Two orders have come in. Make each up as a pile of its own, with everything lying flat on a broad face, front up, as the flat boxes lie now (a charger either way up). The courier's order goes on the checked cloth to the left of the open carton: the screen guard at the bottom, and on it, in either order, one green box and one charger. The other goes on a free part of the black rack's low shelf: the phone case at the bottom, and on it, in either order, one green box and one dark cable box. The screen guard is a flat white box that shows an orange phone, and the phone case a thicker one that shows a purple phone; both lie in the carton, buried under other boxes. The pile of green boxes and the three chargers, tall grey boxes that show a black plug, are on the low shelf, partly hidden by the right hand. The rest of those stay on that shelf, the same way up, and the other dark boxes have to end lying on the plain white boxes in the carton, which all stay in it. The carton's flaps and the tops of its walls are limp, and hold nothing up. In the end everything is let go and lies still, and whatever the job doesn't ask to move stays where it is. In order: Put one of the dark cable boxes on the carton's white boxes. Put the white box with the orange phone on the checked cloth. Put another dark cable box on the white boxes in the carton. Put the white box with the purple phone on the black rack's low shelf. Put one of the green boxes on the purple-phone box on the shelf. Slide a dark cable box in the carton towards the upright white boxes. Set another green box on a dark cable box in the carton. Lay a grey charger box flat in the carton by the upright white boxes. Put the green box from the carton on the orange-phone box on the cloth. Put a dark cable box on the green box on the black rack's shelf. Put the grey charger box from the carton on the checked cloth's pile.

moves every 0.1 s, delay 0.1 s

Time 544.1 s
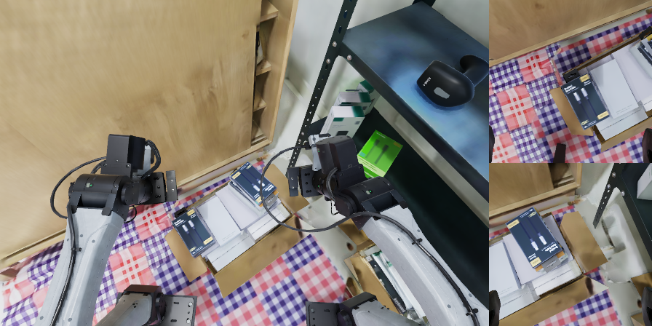C560 R541658331485578561598503520098 L444661322496591541599499512098

R477524509505489500500 L504531496498488501500
R474531509505487500500 L506538495497488501500
R481525505503490499500 L503529495498489501500
R480526505503489499500 L503530495498489501500
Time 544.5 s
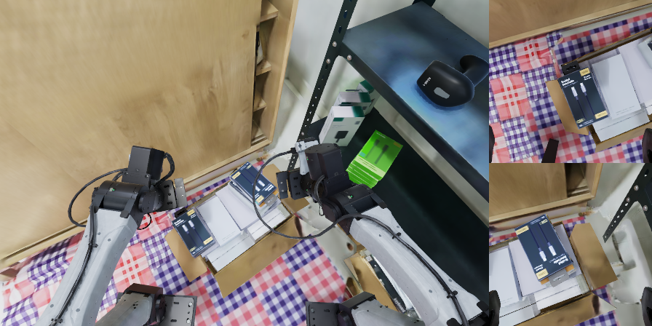C560 R535667335478573564596503529098 L446672320492593537598499521098

R476525509505488501500 L505533496498488501500
R473532510505487500500 L507540494497487500500
R473537507504486499500 L507542493497486500500
R472536507505486500500 L506542492497485501500
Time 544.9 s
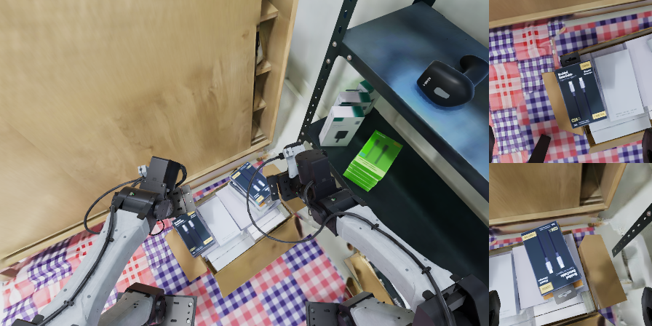C560 R528676340471568567592501539098 L449684319490594534595499530098

R472535508506486500500 L506542492497485501500
R470534509506485500500 L506542492497485501500
R469532511506485500500 L506542491497485501500
R469529511507485500500 L505541491497485501500
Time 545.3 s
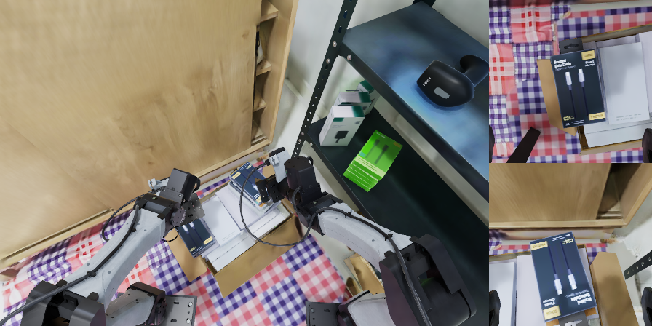C560 R520687346462562569587499550098 L453698316487595528591500542098

R470531510506486500500 L504536492498487501500
R471534508506486499500 L503531493498488501500
R471536507505486499500 L503528493498489501500
R478523504504489499500 L501519495499492502500
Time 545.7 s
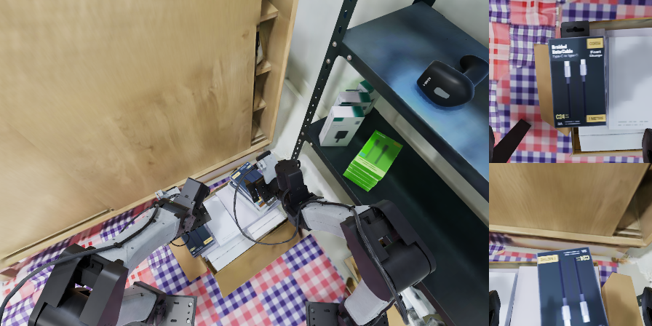C560 R512698351453556568580495560098 L455710314485596523585501552098

R478519508505489500500 L500513497500493502500
R475513515508489502500 L500508500502495501500
R475517516508489502500 L500508501502495501500
R478516513506490502500 L500507500501496502500
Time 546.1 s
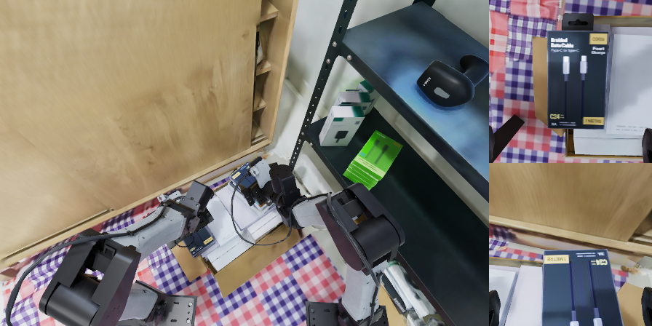C560 R507708353447554565574492567098 L456714314484596522582501557098

R485510513505492502500 L499506499500498502500
R491504514505495502500 L498503499
R495501514504496502500 L498502500
R498501514504498502500 L498502500
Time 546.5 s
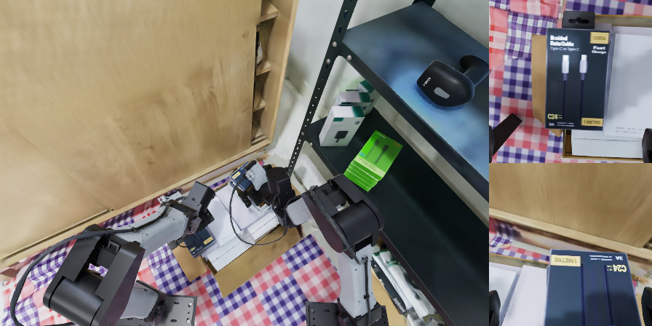C560 R504715355442552562569491572098 L457715314484596521581501559098

R499499515504498502500 L498502500
R499500514503498501500 L498502500
R498499514503498502500 L498502500
R499499514504499502500 L498502500
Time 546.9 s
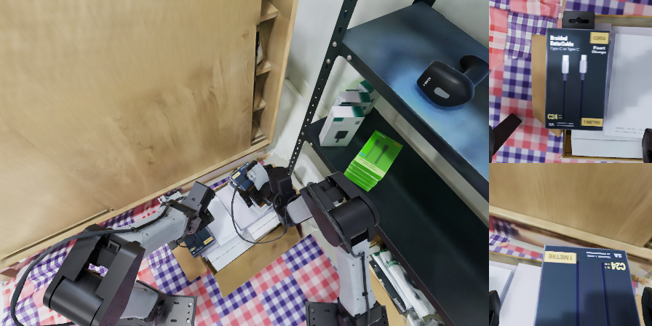C560 R505717357442552562569491572098 L457715314484596521581501559098

R498499512503499502500 L498501500
R498497511503499501500 L497501499
R497494511503499502500 L498501499
R496492511503499502500 L498501498
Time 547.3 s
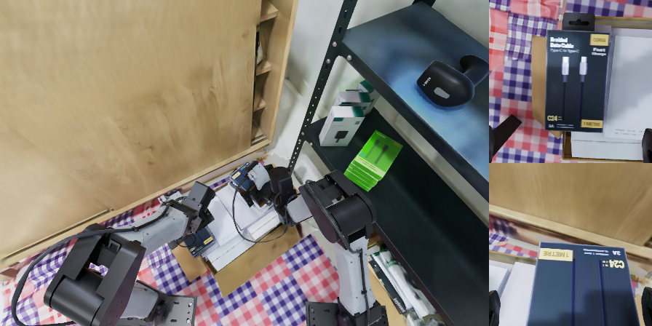C560 R506719357441552562568491572098 L456715314483596522580501559098

R496493510503499502500 L499501499
R497493510503499501500
R497494509503499501500
R497494509503500501500
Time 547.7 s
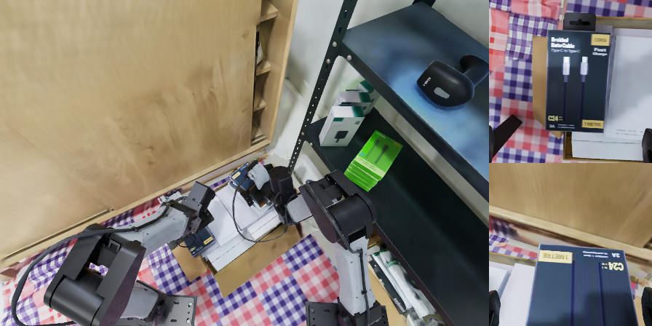C560 R505719357441551562568490573098 L456715314483596522580501559098

R497494509503500502500
R497494509503500502500
R497494509
R497495508
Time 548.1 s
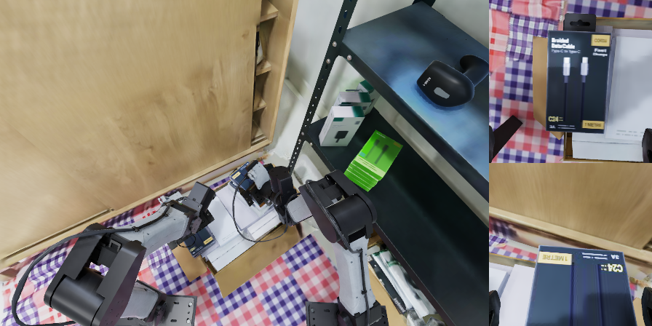C560 R505718358441551563568490572098 L456716314482596522580501559098

R498495508
R498496507
R498496507
R498496507
R498495507
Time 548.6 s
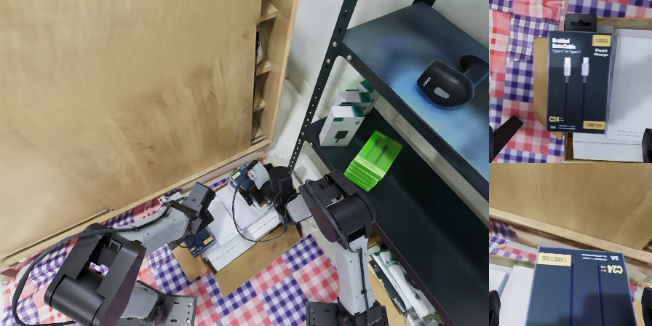C560 R505718358441551563568490572098 L456716314482596522580502559098

R498495507
R499496505
R499497504
R499497504
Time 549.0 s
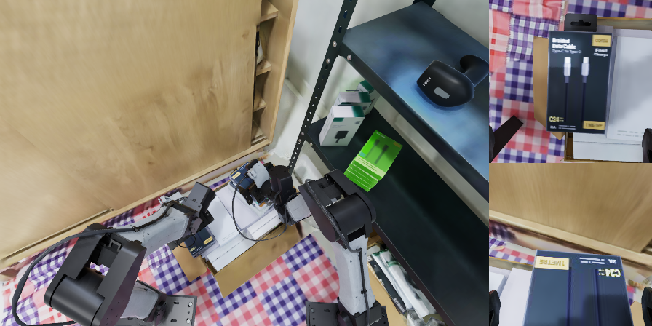C560 R505718359441550563568490572098 L456716314482596522580502559098

R499497504
R499497504
R499497504
R499498503
R499499502
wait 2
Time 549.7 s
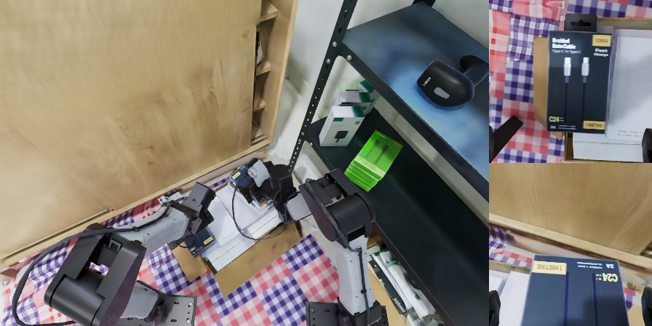C560 R505717360440549564568489572098 L456716314482596522580502559098

hold
R506509496496498497500
R511517493493497494500
R511516493494497494500
R509512494496498495500
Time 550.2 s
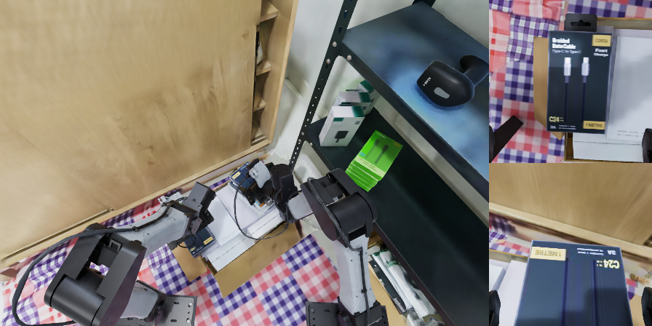C560 R507720359441554560567491573098 L456716314482596522580502559098

R508512493496498495500
R506510494496498496500
R506506497498499497500
R506504499
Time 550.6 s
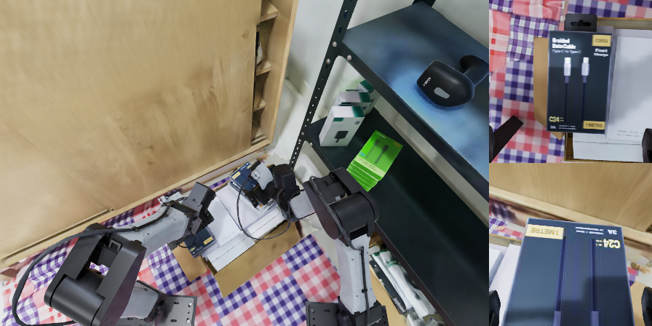C560 R510723357443558558566492574098 L456716314482596522580502559098

R506504499497501499500
R505505497495503500500
R504506496492505502500
R504506496490507504500
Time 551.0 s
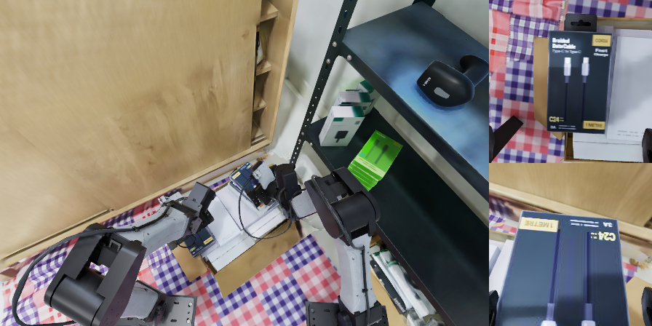C560 R511724357444560557567493574098 L456716314482596522580502559098

R505507496490507503500
R506507496492506502500
R506506496493504501500
R507508495494503500500
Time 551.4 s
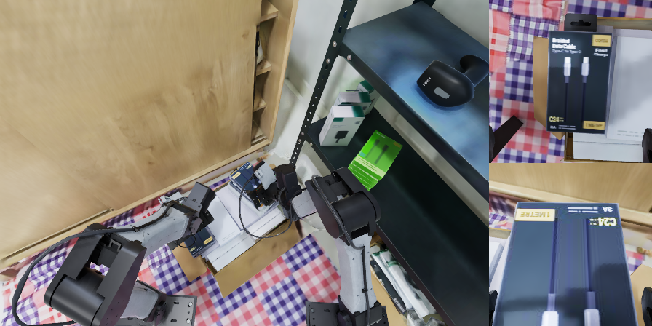C560 R512726356445563555570500571098 L456716314482596522580502559098

R506506496495503500500
R503505496496502500500
R503505496496502500500
R502504496497501500500
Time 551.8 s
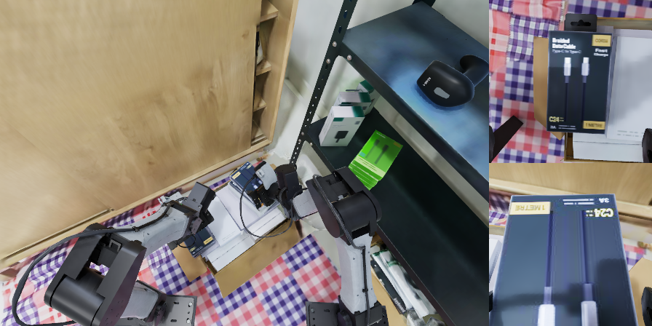C560 R513727356446564555572501570098 L456716314482596522580502559098

R502504496497501500500
R502504496497501499500
R502504496497501499500
R502503496
R502502497
R502502497
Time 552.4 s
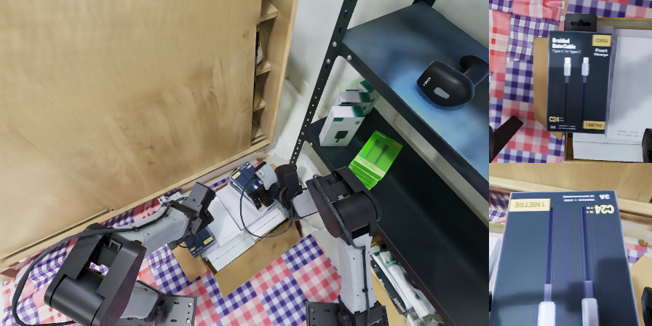C560 R514727356446564554572502570098 L456716314482596522580502559098

R502502497
R502502498
R501501498
R501501498
R501501499
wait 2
R501501499
R501501498
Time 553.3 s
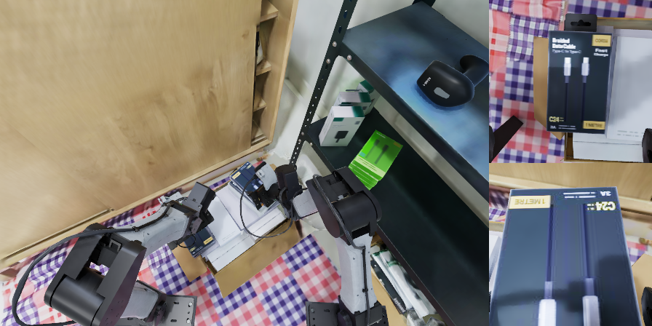C560 R514728355446565553572502570098 L456716314482596522580502559098

hold
hold
R501500499500501500463
R501500499500501500463
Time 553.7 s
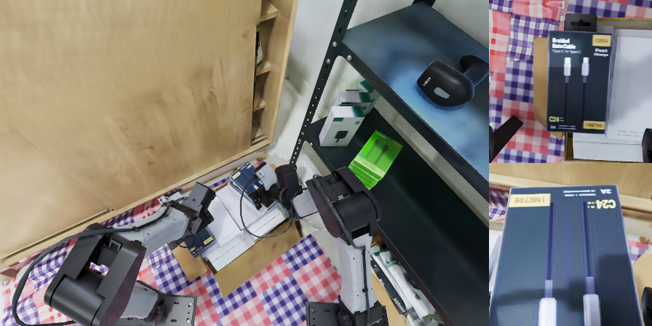C560 R514728355446565553572503569087 L456716314482596522580502559098

R501500499500501500475
R500500499500500500477
R500500499500500500477
R500500499500500500477
R500493501501500501490
R499486503503500501490
R499481502
R499475502
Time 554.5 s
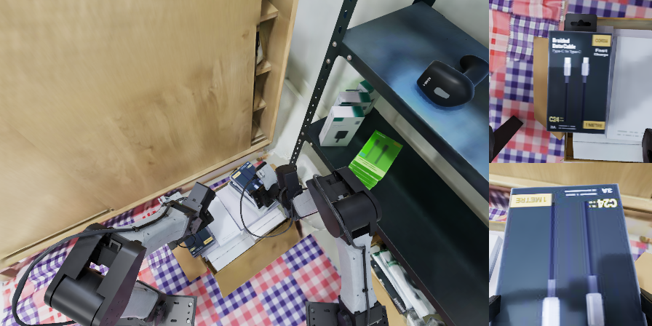C560 R514728355446565553572503569086 L456716314482596522580502559098

R500466499502500501490
R501459498
R512461491503503501490 L501499501501500500500
R525469483502505500490 L502498503
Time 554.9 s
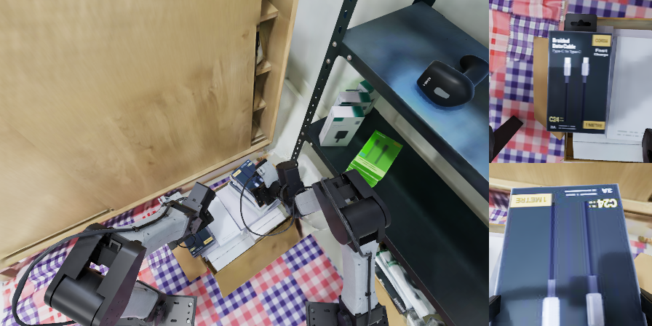C560 R514721354446566553572503569086 L456716314482596522581502559098

R535479477500508499490 L502497505502500500500
R528485483500507499490 L502496505
R527484483501507500490 L512497515
R530483481501507499490 L522498525502498500500
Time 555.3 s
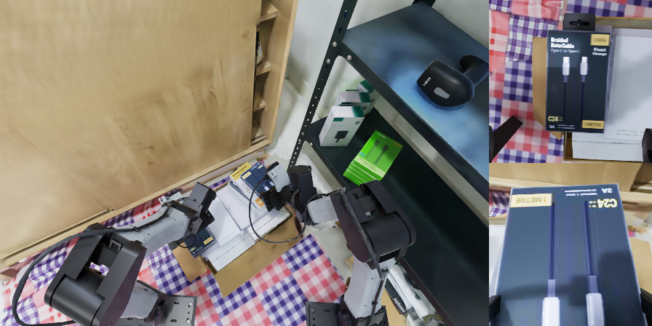C560 R523716348450567555576504565086 L457716314482596522581502559098

R536482477501508499490 L531496535503497499500
R526484484502506499490 L524493530504497499500
R527487483501506499490 L523493529503497499500
R531490479500506499490 L525495530502497500500
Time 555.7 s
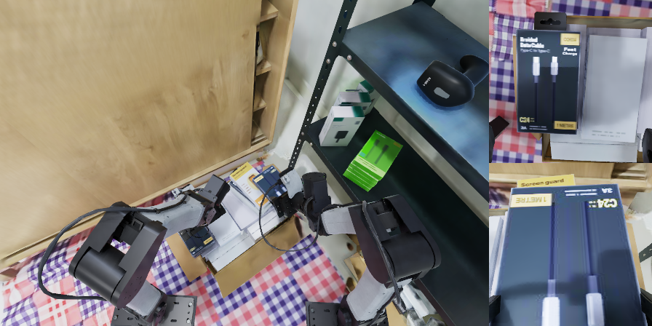C560 R532713342455568558581504559086 L465717321482596522581501559098

R537490475500508499490 L531495536503497500500
R526490482502505499490 L524494528503497500500
R525493481502504499490 L523494528503496500500
R529496477501505498490 L525495530503496500500
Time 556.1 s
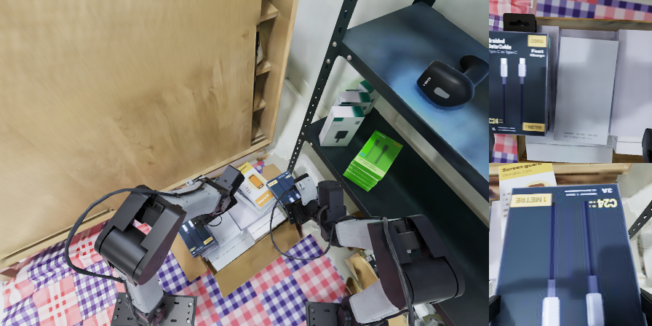C560 R542711335461569561586504551086 L474717328482596521580502560098

R535497472501505498490 L531496536503497500500
R523495480502502498490 L524495528503498500500
R519496482502501499490 L524495528503497500500
R518498481502500499490 L526495530503497500500
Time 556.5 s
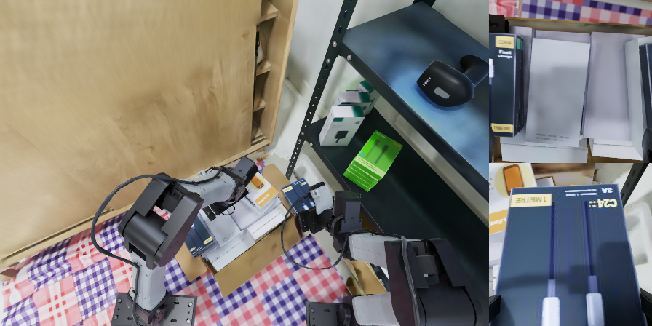C560 R553710329467570563590503543086 L482718336481596521579502562098

R522499478501501499490 L532496536503497500500
R513499483 L523495527503498500500
R507497489502498499490 L523495527503498500500
R505498492 L526495530503497500500
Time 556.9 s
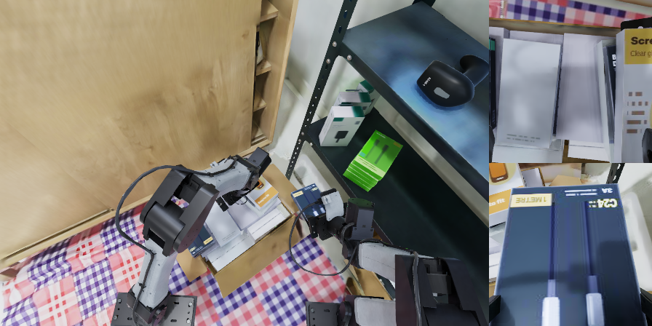C560 R560710324471571564592503538086 L490718343481596521578502563098

R507499491501499499490 L533497536503497500500
R504499492 L523497526503498500500
R499498493501497499490 L523497526503498500500
R497499494502497500490 L523496527502498500500
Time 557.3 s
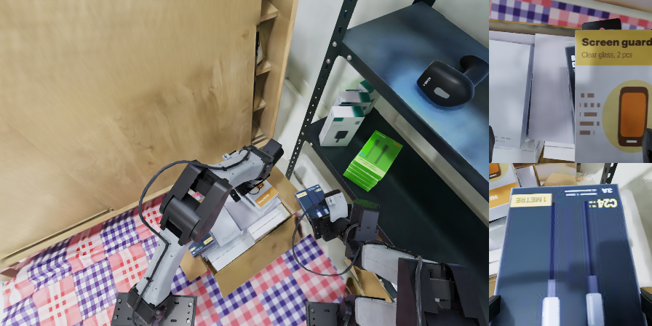C560 R562710323472571564593503537086 L499718351480596521577502564098

R497498495502497500490 L527497531503498499500
R497498495502497500490 L524497526503498499500
R498498496502497500490 L516503516502499500500
R498498496502497500490 L510508509
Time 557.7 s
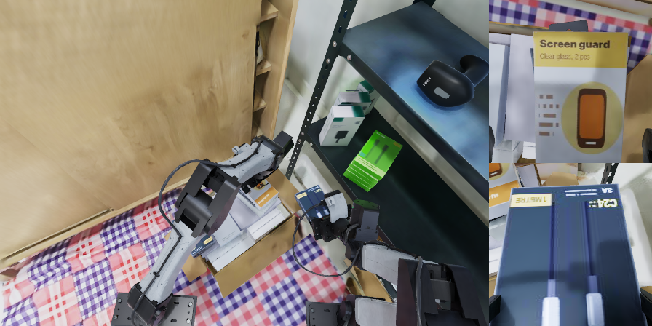C560 R562710323472571564593503537086 L507719359480596521576501565098

R497498496502497500490 L506511503500500502500
R497498496502497500490 L504510503
R497498496502497500490 L505507504
R497498496502498499490 L504505505
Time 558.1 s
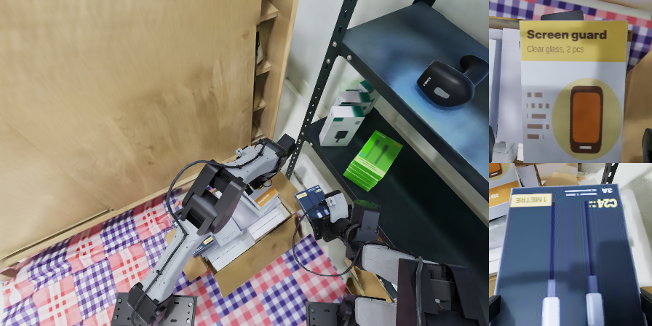C560 R562710323472571564593503538086 L508723358479596520576504565098

R497498496502498499490 L504504505501500501500
R497498496502498499490 L505505506
R498498496 L505505506
R498498496 L504502505
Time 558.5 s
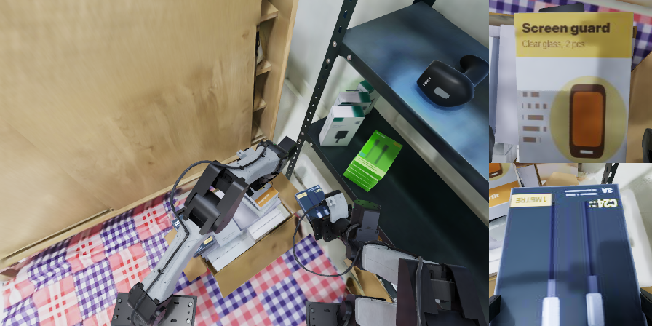C560 R562710323472571564593503538086 L509726358478596519576505565098

R498498496 L503499506
R498498496 L503497507
R498499496 L503497507
R498498496 L503497507
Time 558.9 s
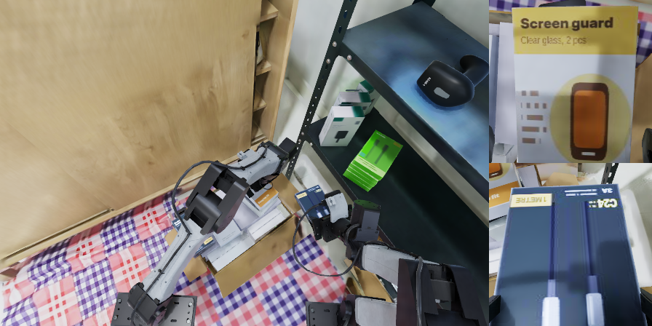C560 R562710323472571564593503538086 L509727357478596518576506564098

R498499497 L503496507
R498498498 L503496507
R498499497 L503497507
R499499498 L503497507
R499499497 L503497507
R498499497 L503497507
R498499498 L503497507
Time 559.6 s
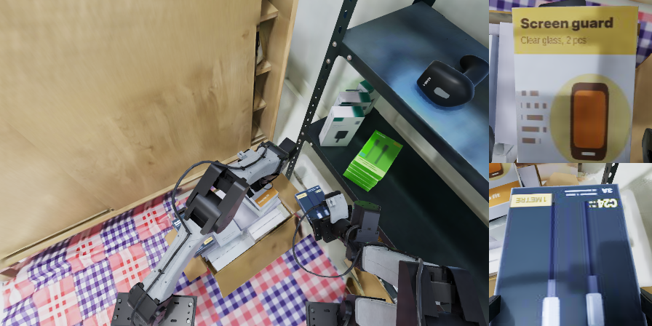C560 R562710322472571564593503538086 L509727357478596518576505564098

R498499498 L502497505
R498499498 L500499502
R499499498
R499499498
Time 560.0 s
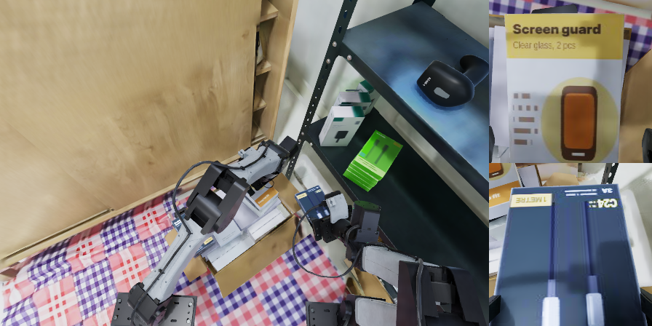C560 R562710322472571564593503538086 L510726359478595520576504565098

R498499498
R498499498 L499506499499501501500
R499499498 L499512499
R499499498 L498515497498501502500
R499499498 L497515496497500502500
R498499498 L497513496497500502500
R498499498 L498510497
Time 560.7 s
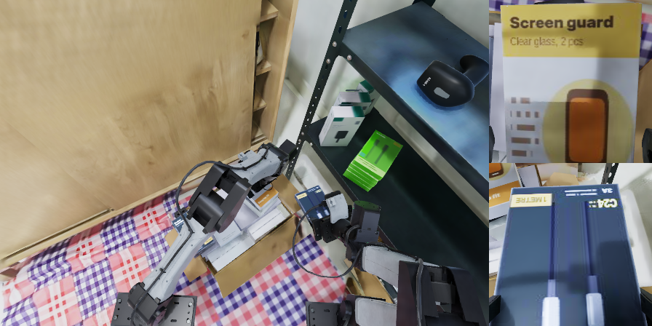C560 R562710322472571564593503538086 L509731358476595518576507565098

R498499498 L499506498
R499499498 L498506498499501501500
R499499498 L498508498
R498499498 L498511497498501501500
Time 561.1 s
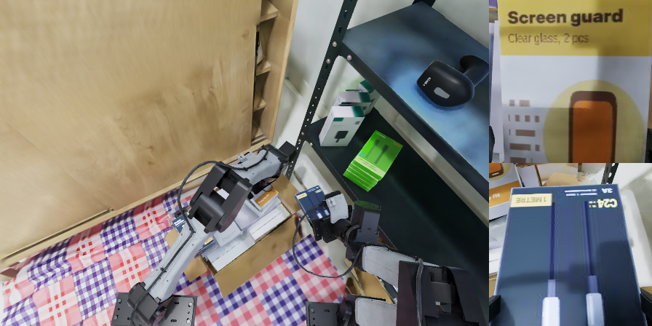C560 R562710322472571564593503538086 L508732357475595517576508564098

R498499498 L497512496
R498499498 L498509497
R499499498 L498505498
R499499498 L498504497
